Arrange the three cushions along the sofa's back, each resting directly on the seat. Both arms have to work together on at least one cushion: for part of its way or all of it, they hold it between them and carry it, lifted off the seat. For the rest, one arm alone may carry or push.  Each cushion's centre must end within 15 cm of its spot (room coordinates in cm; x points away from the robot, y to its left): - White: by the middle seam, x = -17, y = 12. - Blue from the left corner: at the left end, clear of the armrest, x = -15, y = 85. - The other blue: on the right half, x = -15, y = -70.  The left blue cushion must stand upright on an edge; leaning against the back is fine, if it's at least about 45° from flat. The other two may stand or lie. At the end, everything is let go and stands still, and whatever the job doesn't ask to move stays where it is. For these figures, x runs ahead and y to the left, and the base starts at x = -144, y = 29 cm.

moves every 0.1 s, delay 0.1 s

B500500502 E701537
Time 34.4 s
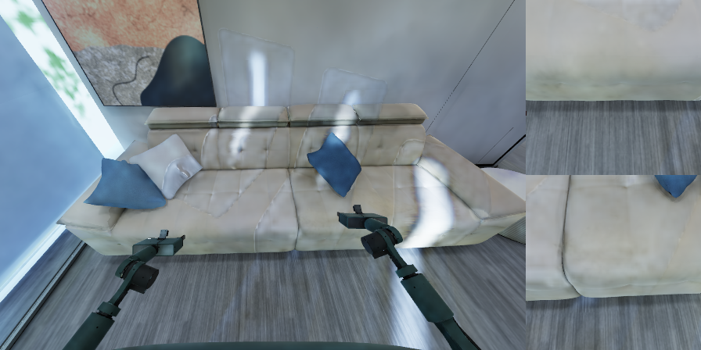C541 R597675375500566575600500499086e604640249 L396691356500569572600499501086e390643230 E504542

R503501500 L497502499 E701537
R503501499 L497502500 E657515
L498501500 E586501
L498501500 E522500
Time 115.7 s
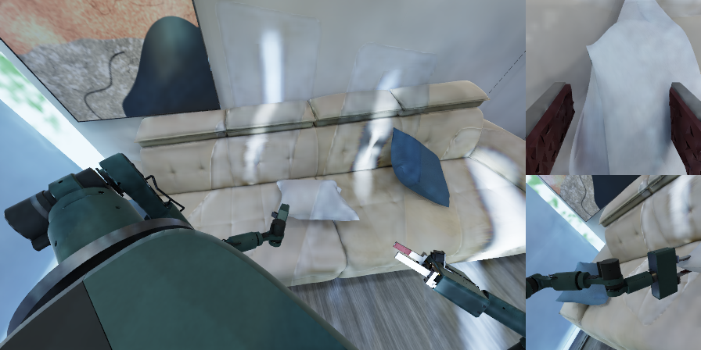C547 R582635295426504568552568552085e627614175 L513720379521556581526418550049e445638293 E540549

L500500500500501501527
L500500500500500500509
hold
hold
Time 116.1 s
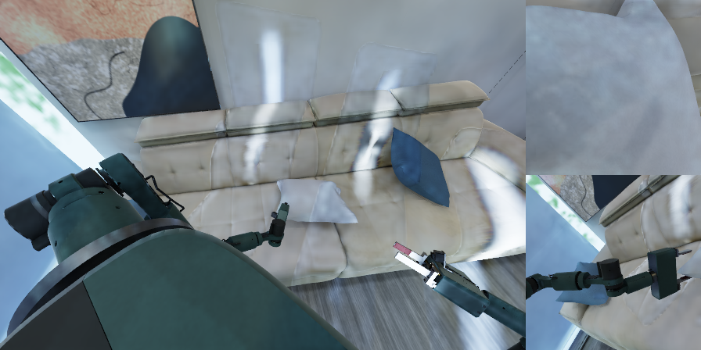C547 R582635295426504568552568552085e627614175 L513720379520556580527418550085e445638293 E540549

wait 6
L496498498501499500500e497501498
L487491493503497501500e488504492
L477483484506495502500e476507485
L470477470506493502500e467508479
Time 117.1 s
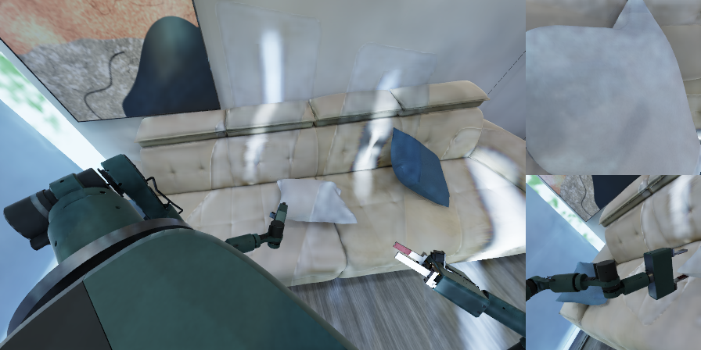C547 R582635295426504568552568552085e627614175 L509717378517553583526416548085e441639290 E540549

L466475454504491501500e461507474
L464475441500491499500e459504471
L464477433497491499500e458501470
L464483433494492499500e464497473
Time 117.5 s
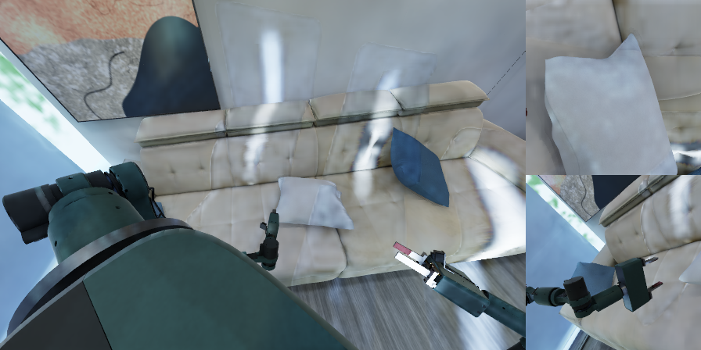C547 R582635295426504568552568552085e627614175 L495705358506549587519414548085e425641280 E540549

L470488443493493498500e470496478
L480494464495496499500e482497486
L492498486e493499495
L498501496
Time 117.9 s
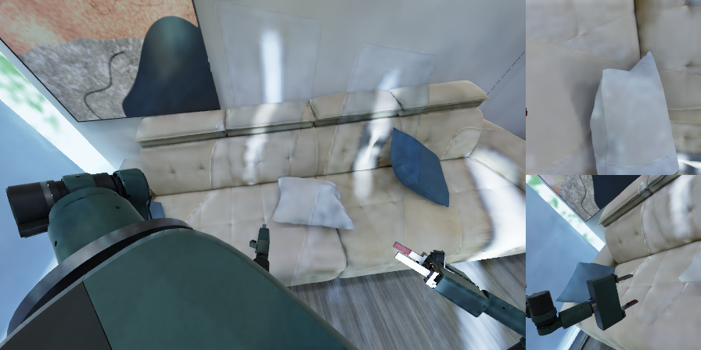C547 R582635295426504568552568552085e627614175 L485701338501556583514418555085e415640272 E540549

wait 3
B497502501
B493505503
B490509504
B487511505
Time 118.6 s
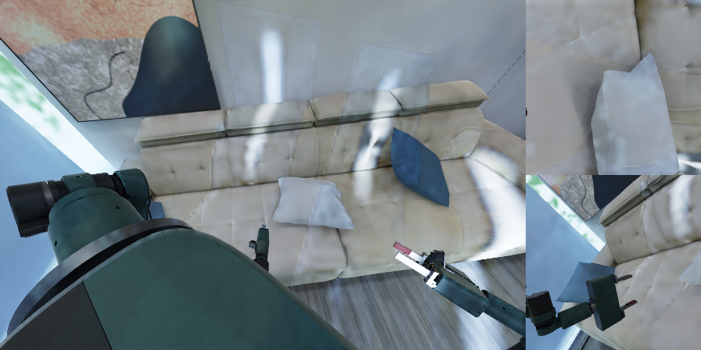C547 R582635295426504568552568552085e627614176 L485701337501556583514418555085e414640272 E540549

B486513505
B486513505
B486513505
B487513505
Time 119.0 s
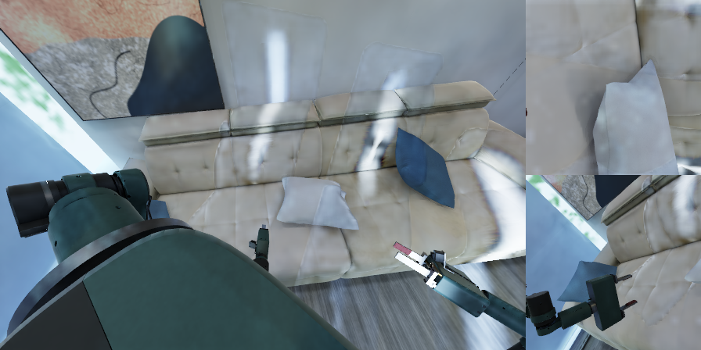C547 R582635295426504568552568552085e627614175 L485701337501556583514418555085e414640272 E540549

B487512506
B487512506
B487512506
B486513505
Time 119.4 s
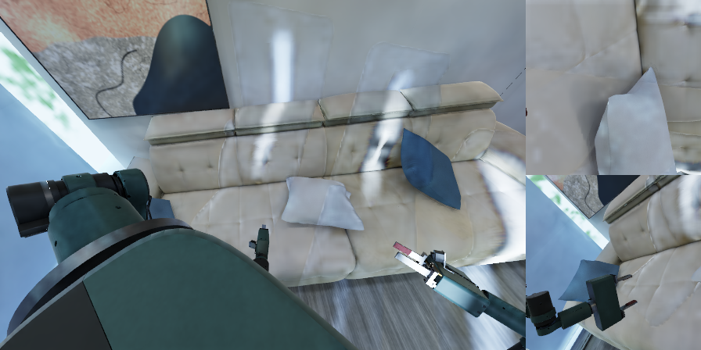C547 R582635295426504568552568552085e627614175 L485701337501556583514418555085e414640272 E540549

B486513505
B486513505
B486513505
B486512505
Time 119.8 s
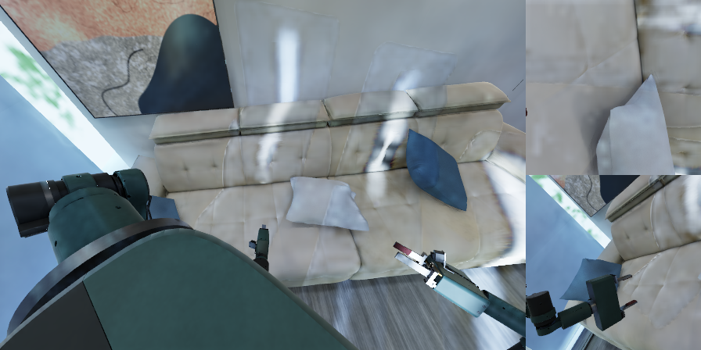C547 R582635295426504568552568552085e627614175 L485701337501556583514418555085e414640272 E540549

B486512506
B486512506
B486512506
B487513505
